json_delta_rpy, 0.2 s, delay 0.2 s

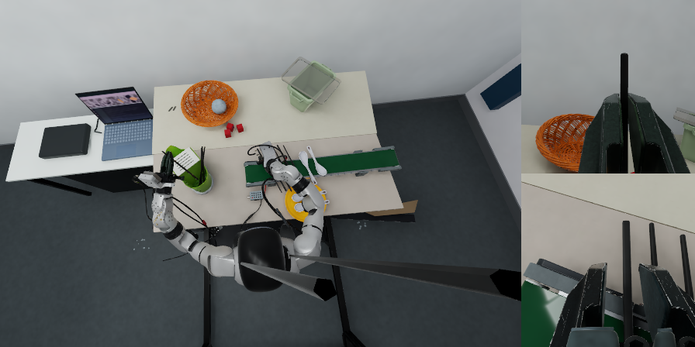R 416 -40 95, 66 31 -68, 34 -93 -9, 21. L 362 279 333, 93 -25 29, -31 -92 22, 5. Camera 53 -4 987, 30 -2 -95, -12 -99 -1

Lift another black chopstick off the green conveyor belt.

{"right": {"position": {"x": 1.5, "y": 0.7, "z": -7.6}, "rotation": {"roll": 0.0, "pitch": 0.1, "yaw": 0.1}, "grip": 0.27}, "left": {"position": {"x": 0.7, "y": -5.4, "z": -25.4}, "rotation": {"roll": 3.0, "pitch": 1.2, "yaw": 5.8}, "grip": 0.00}}
